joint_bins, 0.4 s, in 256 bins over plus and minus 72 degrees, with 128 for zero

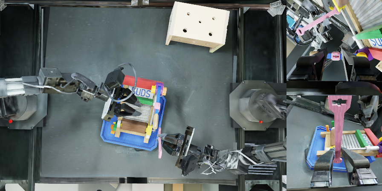R joints 44 11 49 71 -65 -50, -120 -76 121, 28 93 -24, 91 -18 37, 11. L joints 14 1 43 56 -42 -78, -16 1 185, -36 -90 -27, 78 -13 -62, 29. Camera -4 -1 859, 5 -2 -100, 1 -100 2

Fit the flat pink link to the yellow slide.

128 128 128 128 128 128 0 129 129 127 134 128 128 123
